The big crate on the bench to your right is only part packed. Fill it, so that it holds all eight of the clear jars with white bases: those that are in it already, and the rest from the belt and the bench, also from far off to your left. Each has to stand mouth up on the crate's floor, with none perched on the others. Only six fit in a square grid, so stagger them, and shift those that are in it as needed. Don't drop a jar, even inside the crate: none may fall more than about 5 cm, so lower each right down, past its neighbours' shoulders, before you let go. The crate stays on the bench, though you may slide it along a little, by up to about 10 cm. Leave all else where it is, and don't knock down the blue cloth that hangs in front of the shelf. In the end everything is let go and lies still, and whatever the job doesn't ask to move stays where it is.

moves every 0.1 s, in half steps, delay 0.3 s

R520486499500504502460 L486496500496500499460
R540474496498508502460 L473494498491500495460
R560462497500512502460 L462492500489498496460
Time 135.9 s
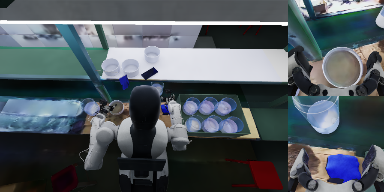C560 R553789414488557581599503513121e569784292 L409780393528524593596502471120e401757256

R564456498501512504460 L459494498489498496460
R546468499500510502460 L471496498493500497460
R546468499500510502471 L469496499491500497470
R556466495501512504487 L465496497489500496485
R558464497503512504500e534490509 L465494499491498497495
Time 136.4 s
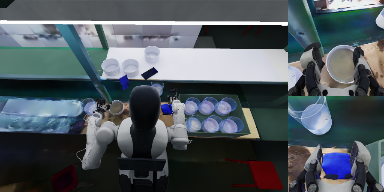C560 R565782413493557582600506505047e572784293 L402778393529529591596495472049e396755257

R558468497501510504500e539488506 L463494498489498496500
R566472496498512502500 L459492496487500494500
R562474496500512502500 L459492498489500496500
R562480496501512504500 L459494498489500496500
R570484495499514506500e542482498 L457492497487500494500
